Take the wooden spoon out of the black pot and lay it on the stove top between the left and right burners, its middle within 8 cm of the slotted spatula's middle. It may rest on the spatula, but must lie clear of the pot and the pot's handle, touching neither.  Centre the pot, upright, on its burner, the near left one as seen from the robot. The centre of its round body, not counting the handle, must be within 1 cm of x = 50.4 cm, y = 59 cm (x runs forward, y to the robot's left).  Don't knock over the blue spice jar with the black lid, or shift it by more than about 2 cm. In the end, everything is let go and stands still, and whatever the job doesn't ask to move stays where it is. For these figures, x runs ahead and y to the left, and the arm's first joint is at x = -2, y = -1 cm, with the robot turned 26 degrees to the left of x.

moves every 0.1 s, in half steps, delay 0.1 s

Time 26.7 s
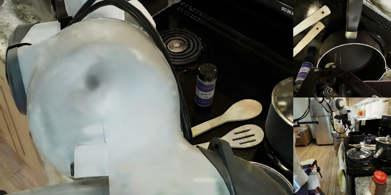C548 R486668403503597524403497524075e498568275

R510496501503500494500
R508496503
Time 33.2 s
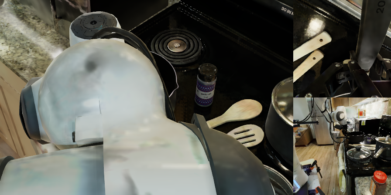C548 R485695397503599516403499525030e496572284

R470486544
R469488551
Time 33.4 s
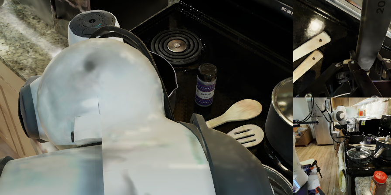C548 R485694397503599516403499525030e496573284

R469494554
R472498551
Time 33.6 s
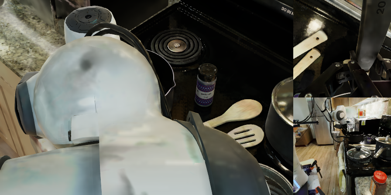C548 R483694398503599516403499525030e496573285

R474502548
R477502545
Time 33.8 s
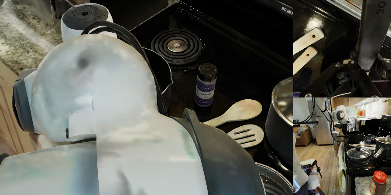C548 R481694400503599516403499525030e495574286

R480504542
R480506540
